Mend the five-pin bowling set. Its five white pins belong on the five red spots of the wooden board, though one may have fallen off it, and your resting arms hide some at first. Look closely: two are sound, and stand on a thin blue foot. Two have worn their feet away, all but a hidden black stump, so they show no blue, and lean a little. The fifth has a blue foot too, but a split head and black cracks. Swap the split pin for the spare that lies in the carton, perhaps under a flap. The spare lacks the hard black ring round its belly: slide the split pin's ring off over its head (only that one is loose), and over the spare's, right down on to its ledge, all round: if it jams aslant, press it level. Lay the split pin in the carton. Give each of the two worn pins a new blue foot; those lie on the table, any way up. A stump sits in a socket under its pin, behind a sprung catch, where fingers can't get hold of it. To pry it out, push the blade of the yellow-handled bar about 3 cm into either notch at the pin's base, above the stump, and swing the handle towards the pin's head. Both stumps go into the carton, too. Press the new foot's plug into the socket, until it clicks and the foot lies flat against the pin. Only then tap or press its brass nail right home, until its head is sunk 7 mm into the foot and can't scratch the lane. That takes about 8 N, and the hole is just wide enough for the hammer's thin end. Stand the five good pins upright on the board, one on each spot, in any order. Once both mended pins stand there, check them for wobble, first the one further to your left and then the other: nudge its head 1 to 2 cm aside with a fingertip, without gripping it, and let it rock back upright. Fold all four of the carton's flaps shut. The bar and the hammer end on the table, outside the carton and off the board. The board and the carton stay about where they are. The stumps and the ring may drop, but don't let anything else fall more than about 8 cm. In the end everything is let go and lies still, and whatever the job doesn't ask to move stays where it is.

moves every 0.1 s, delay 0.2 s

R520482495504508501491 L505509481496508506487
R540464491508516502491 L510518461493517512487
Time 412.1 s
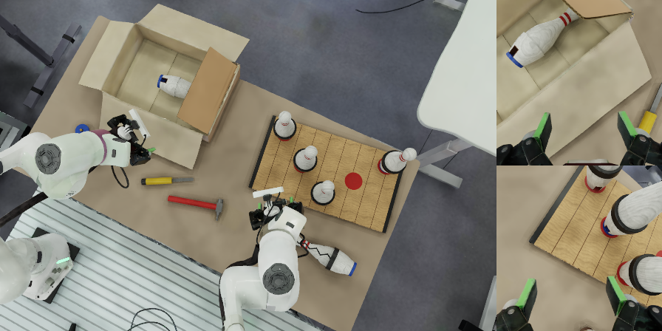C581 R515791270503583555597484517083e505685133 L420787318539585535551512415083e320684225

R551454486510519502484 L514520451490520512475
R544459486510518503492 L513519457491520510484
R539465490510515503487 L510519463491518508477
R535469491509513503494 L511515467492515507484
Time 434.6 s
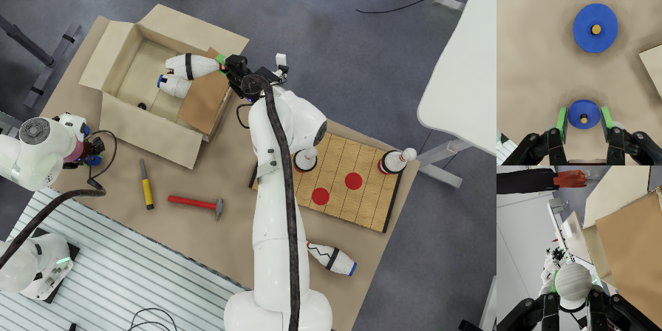C581 R475752361429528565502592462026e512716203 L371811306502600501584498555043e322685214

L532453522501504470490
L536468530502504464490
L539465531503504466490
L544458531503504466490
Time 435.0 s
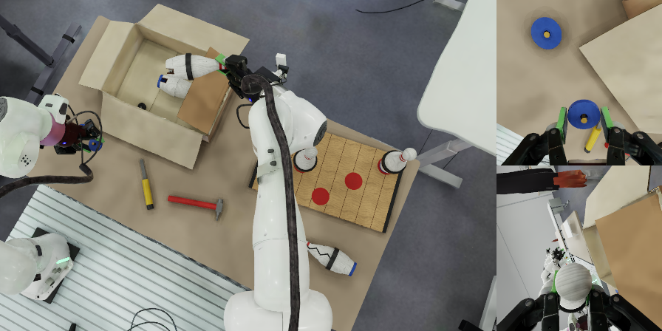C581 R475752361429528565502592462026e512716203 L382790317537593503579466551043e315686213

L542460533504504465490
L540461533504503465490
L542459533505503465490
L541457533506503465490
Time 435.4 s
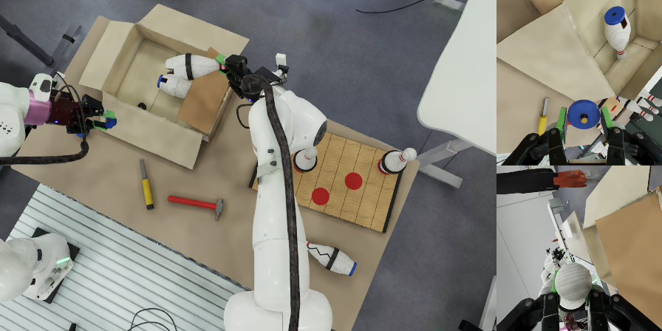C581 R475752361429528565502592462026e512716203 L400773330578563505555429545043e312685225

L540458534506502465490
L538462531506502466490
L537465529506502467490
L533478518503501481490
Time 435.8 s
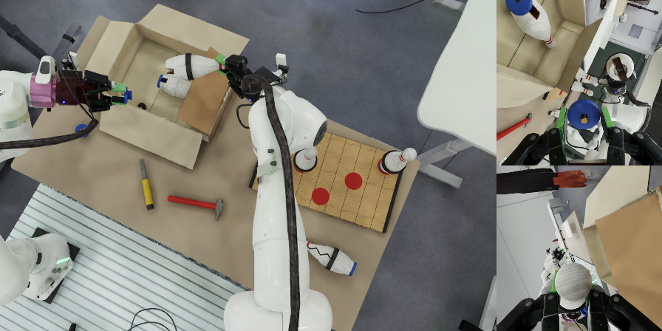C581 R475752361429528565502592462026e512716203 L416756344598517506514408537043e320685240

L529489509501500494490
L520489501
L512491500
L504497500
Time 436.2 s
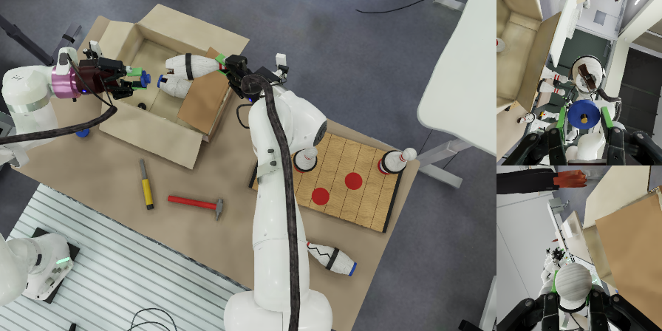C581 R475752361429528565502592462026e512716203 L428750349600501506499406534043e331686249

L503496500
L501495499
L501496498
L501496498
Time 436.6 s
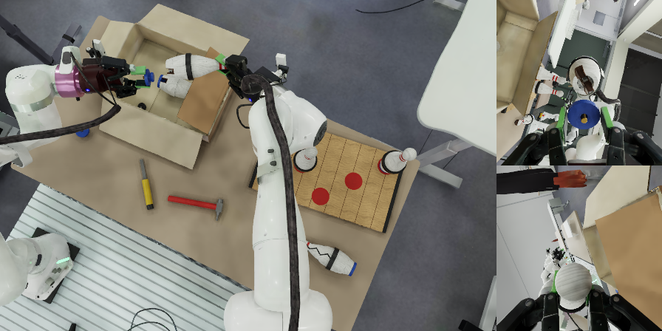C581 R475752361429528565502592462026e512716203 L429750350600501506499406534043e332686249

L500496498
L500497499
hold
hold
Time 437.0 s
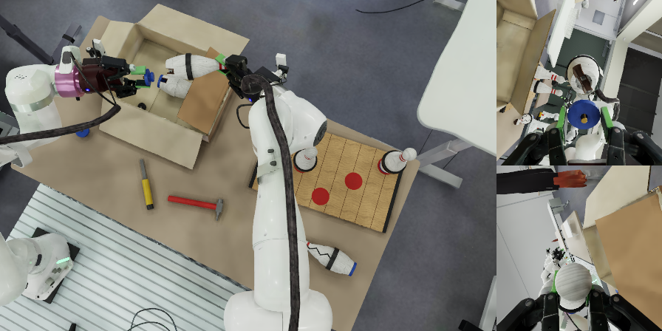C581 R475752361429528565502592462026e512716203 L429749349600500506498406534043e332686249

hold
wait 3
L507503510
L514507520
L519508521
